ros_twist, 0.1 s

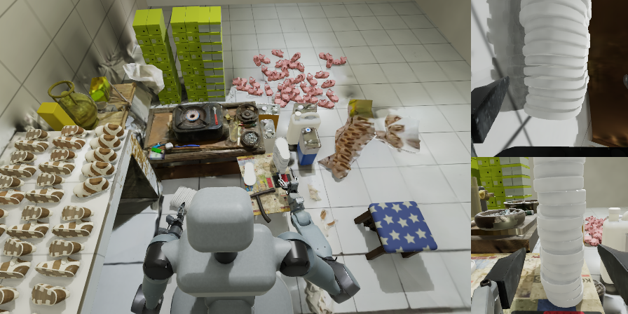R 534 -318 352, 99 15 2, 15 -99 1, 69. L 425 308 74, 87 -8 -49, 47 -17 87, 101. Camera -166 -37 1580, 55 0 -84, -2 -100 -1

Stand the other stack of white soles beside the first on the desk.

right_twist: {linear: {x: 0.000, y: 0.000, z: 0.000}, angular: {x: 0.00, y: 0.00, z: 0.00}}
right_gripper: {position: 0.070}
left_twist: {linear: {x: 0.021, y: -0.002, z: -0.017}, angular: {x: 0.00, y: 0.00, z: 0.00}}
left_gripper: {position: 0.101}
